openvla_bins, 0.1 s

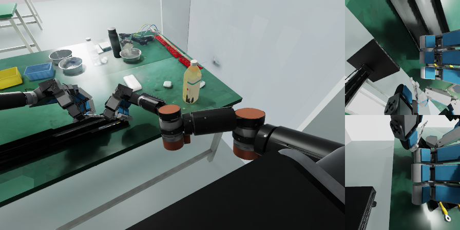R -253 15 641, -48 88 2, 18 12 -98, 0, tips -98 -74 130, -83 -86 116, -50 -87 91, -26 -104 88. L -336 8 624, 44 88 17, -16 -11 98, 32, tips -100 66 135, -97 112 133, -69 124 130, -41 137 124. Base. Head -26 47. Camera 616, 0 -68 -73

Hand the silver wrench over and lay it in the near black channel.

128 128 128 128 128 128 0 128 128 128 128 128 128 128 128 128 128 128 128 128 128 128 128 128 128 0 128 128 128 128 128 128 129 127 126 129 127 125 128 128 128 128 128
